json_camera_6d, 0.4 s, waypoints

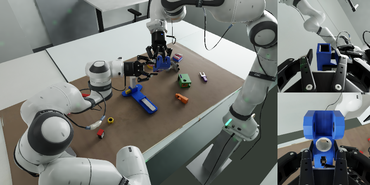R 105 -135 845, 2 99 -11, -95 -1 -31, 37. L 87 -122 874, 100 -2 4, -2 -99 14, 55. Camera 868, 0 -71 -70
{"right": {"position": [0.105, -0.135, 0.845], "rotation": [0.308, -0.115, -0.944, -0.951, -0.014, -0.308], "gripper": 0.037}, "left": {"position": [0.087, -0.122, 0.874], "rotation": [-0.038, 0.137, 0.990, -0.021, -0.990, 0.136], "gripper": 0.055}}

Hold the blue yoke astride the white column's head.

{"right": {"position": [0.104, -0.134, 0.846], "rotation": [0.307, -0.117, -0.944, -0.951, -0.014, -0.308], "gripper": 0.000}, "left": {"position": [0.095, -0.121, 0.879], "rotation": [-0.046, 0.127, 0.991, -0.031, -0.992, 0.126], "gripper": 0.055}}
